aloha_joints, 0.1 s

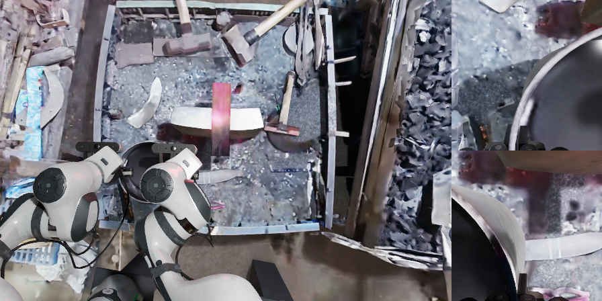R joints 36 24 7 -110 -5 138 38, 474 136 273, 7 4 -100, 14 -99 -3, 6. L joints -11 -5 16 -151 0 152 -5, 450 329 275, 10 -2 -99, 16 -99 3, 8. Camera 506 -10 1160, 8 1 -100, 17 -99 0
[-0.198, -0.080, 0.279, -2.637, -0.005, 2.647, -0.082, 0.09, 0.636, 0.421, 0.122, -1.921, -0.083, 2.404, 0.655, 0.07]

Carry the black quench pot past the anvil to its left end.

[-0.186, 0.015, 0.304, -2.533, -0.051, 2.658, 0.004, 0.00, 0.669, 0.630, 0.124, -1.688, -0.093, 2.369, 0.681, 0.00]
